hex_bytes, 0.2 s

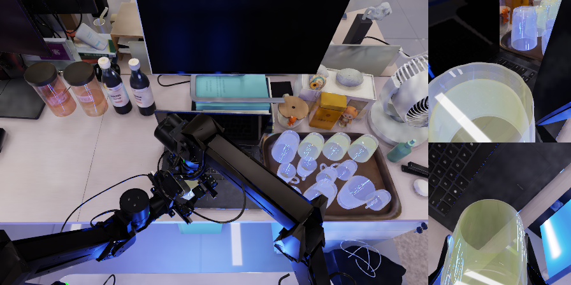R -43 685 293, -7 99 9, 64 11 -76, 58. L -44 720 297, 72 25 65, 65 11 -75, 66. Camera 847, 2 86 51, 100 -2 0

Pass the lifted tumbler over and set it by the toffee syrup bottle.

7F37ED7F08097FE7FF0F37D97F87FA8147F67D9B87
